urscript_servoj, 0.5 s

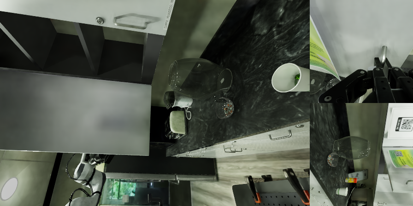R joints -47 -18 86 -82 -35 55 -75, 356 188 624, 8 -82 -57, -100 -9 -1, 10. Camera 131 -597 552, 54 83 -13, 0 -16 -99
servoj([-0.8201, -0.3224, 1.5064, -1.4313, -0.6138, 0.9666, -1.3113])
rq_move(227)

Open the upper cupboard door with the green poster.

servoj([-0.8537, -0.3321, 1.5282, -1.4135, -0.6014, 0.9716, -1.3437])
rq_move(255)
